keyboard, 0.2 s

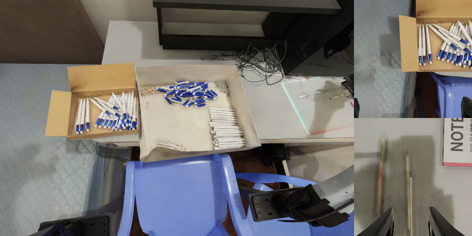R 742 483 301, 43 89 13, 30 -1 -95, 33. L -361 233 86, -5 89 45, 99 -1 12, 98. Camera 530, 5 94 34, 100 -5 0

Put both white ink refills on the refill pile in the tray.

R> f5
